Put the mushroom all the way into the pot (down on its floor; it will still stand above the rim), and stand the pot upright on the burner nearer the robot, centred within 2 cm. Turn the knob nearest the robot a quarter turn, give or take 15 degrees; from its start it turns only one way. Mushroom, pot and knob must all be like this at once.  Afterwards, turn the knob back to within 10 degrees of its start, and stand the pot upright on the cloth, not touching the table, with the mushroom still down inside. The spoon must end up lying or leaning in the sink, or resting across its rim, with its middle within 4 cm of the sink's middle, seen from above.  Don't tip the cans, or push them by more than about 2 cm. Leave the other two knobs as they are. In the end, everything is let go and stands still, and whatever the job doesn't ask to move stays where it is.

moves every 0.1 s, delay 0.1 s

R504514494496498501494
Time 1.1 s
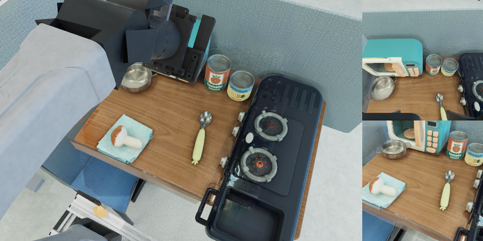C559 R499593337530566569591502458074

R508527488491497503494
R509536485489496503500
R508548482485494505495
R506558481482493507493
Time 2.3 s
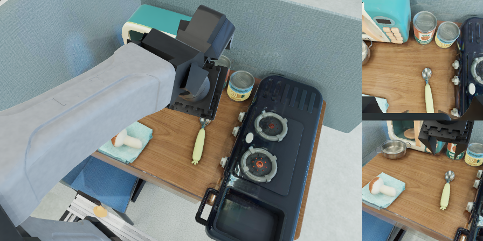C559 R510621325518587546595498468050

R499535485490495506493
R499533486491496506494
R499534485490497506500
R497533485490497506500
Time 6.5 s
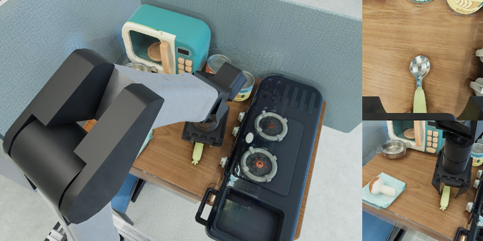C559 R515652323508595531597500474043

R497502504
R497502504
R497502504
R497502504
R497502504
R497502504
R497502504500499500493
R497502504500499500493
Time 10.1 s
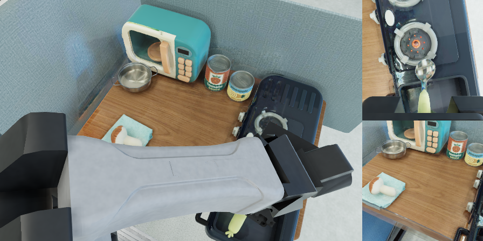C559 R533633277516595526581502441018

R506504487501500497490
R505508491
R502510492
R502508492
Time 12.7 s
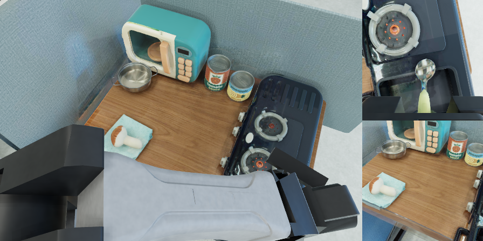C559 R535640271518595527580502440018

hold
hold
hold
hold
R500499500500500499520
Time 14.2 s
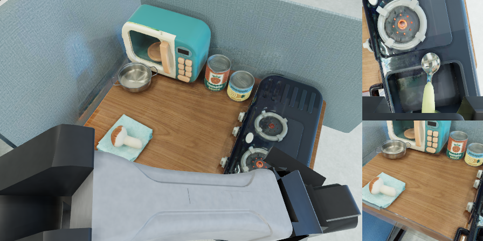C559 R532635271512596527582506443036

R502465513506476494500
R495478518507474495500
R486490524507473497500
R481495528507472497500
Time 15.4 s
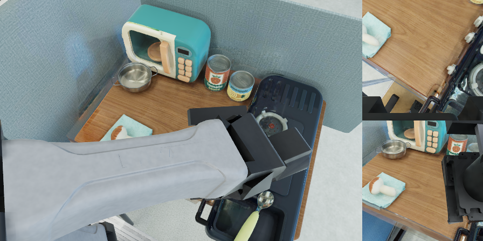C559 R512629291484589543598509518041

R466504527506473502500
R467504527506473502500
R467504527506474502500
R466505526505474502500
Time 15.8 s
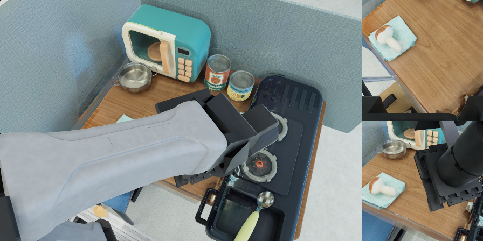C559 R503631300471586542589507545041

R465506525505474502500
R465507524505474503500
R465508523504474503500
R466509524504474503500
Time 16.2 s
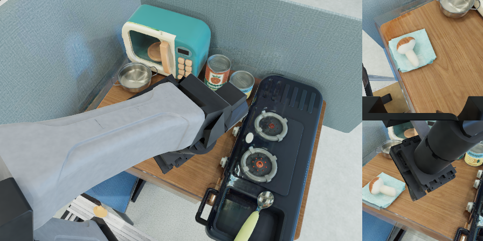C559 R492631308460583538573505568041

R468510523503476504505
R473509520503479503505
R478507518503482502500
R486504514502488501500
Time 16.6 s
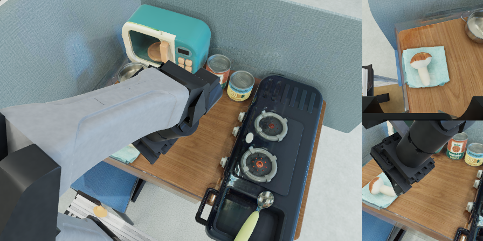C559 R483634314450581530556504583046

R489503513502490501500
R491502513502490501500
R490502514502490501500
R492501514502491500500
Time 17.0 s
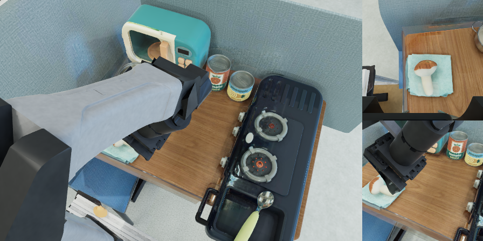C559 R480635316446580526548504588046

R492501514502492500500
R493500514502492500500
R493501514502492500500
R494500512502493500500
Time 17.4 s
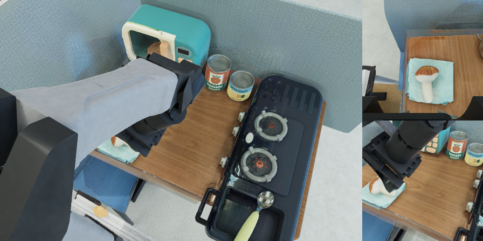C559 R478635318444580523542503591046

R496500510501495500500
R499500509501496500500
R499500508
R499500508
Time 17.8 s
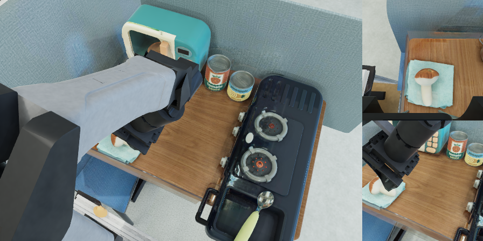C559 R477635319444580523540502592046

R499500507
R499500505
R499500503
hold
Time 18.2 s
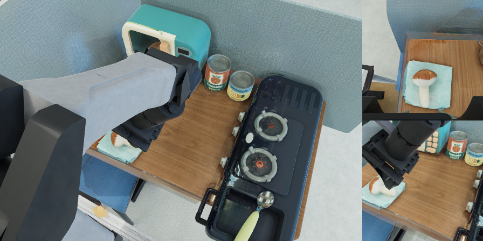C559 R477635320443580522538501593046

hold
hold
hold
R492511501500501500500
R485519502
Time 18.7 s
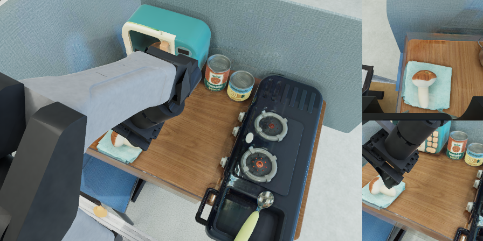C559 R477635322444580523537499593046

R482521496497502502500
R482523488494504503500
R487522491495505503500
R488521491495504503500
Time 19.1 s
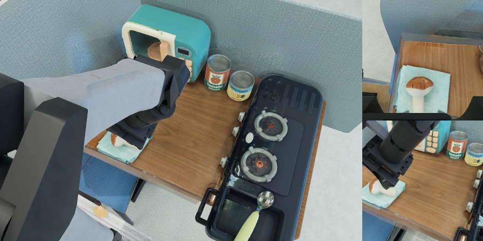C559 R473641325445579525537496593046

R489518490494504503500
R491517490495503502500
R493516490495503502500
R495516490495502502500
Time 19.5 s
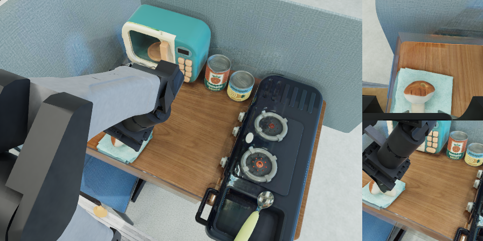C559 R471645325445579526538497592046

R495516490495502502500
R495515490495502502500
R495515490496502502500
R495512490496502502500
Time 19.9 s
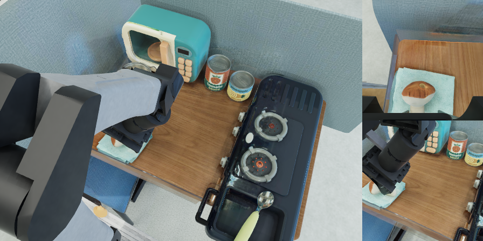C559 R471648326444579525538497592046

R495509489496501502500
R496507489496501501500
R496507489496501501500
R496507489496501501500
R496507489496501501500
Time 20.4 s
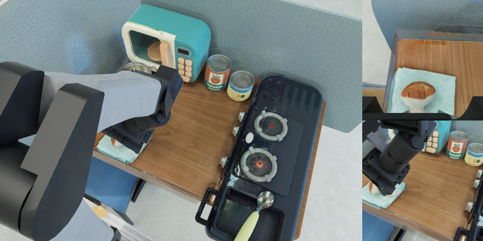C559 R470649325444579525538498592046

R497505492497501501500
R499503495
R500502498
hold
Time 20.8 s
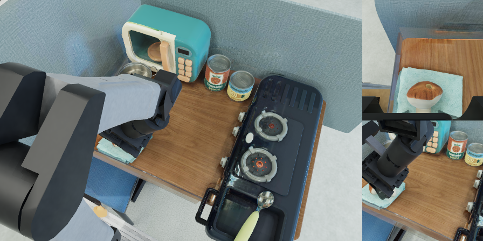C559 R470650323443579523539501592046

hold
hold
R501500500500500500495
R500500500500500500495
R500500500500500500490
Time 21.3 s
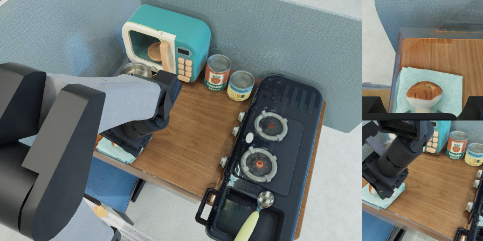C559 R470650323443579523539501592039

R500500499499501500490
R500500500499500500490
R501500500500500500490
R501500500500500500495
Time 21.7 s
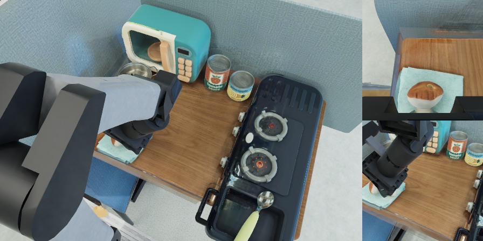C559 R470650323443579523539501592018

R500500499500500500491
R501500499500500500495
R501500499499500500494
R501500499500500499495
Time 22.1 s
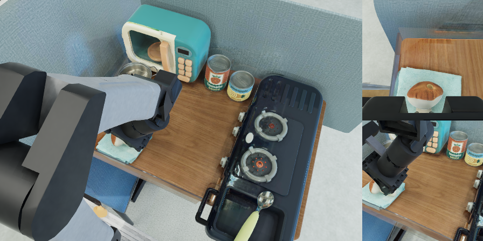C559 R470650323443579524539501592013

R501500500500500499495
R501488504500502499505
R501476506500505499500
R501470513501513499500
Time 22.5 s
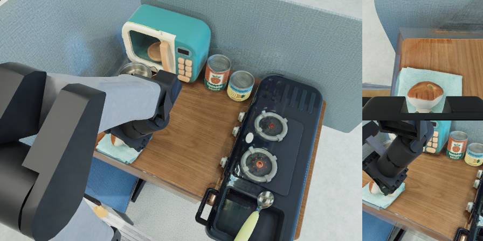C559 R469649321442579521541506591013

R503465524505519497500
R502465527505524498500
R501468526503526499500
R500472525502528499500
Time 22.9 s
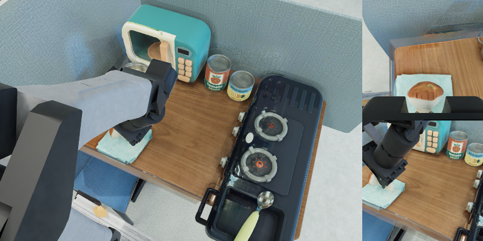C559 R469643326449580533557503582013

R500474526502529499500
R500478528501530500500
R499483528500530501500
R499487530500530501500
